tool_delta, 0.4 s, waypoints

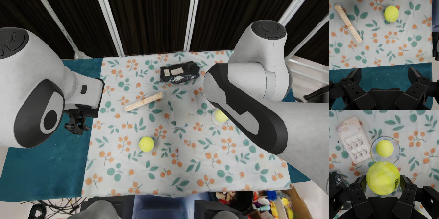R 215 623 293, 1 100 0, -9 0 -100, 60. L -235 531 191, -2 100 3, -10 3 -99, 85. Camera 851, -1 93 36, 100 1 0

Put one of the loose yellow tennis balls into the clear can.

R526504500500499499460
